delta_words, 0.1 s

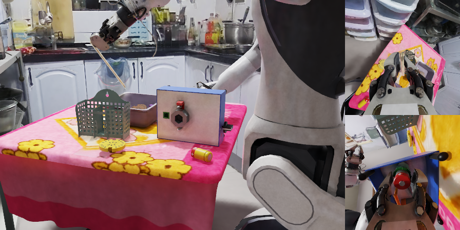R 4 305 1124, -69 9 -72, 23 97 -10, 49. L -232 55 977, -78 61 9, -21 -40 89, 9. Camera 395, 0 28 96, 100 0 0

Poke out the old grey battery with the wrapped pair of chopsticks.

R right 0 tipaway 0 close 42 L left 15 up 2 away 18 tipnear 3 cw 3 tipleft 4 close 9
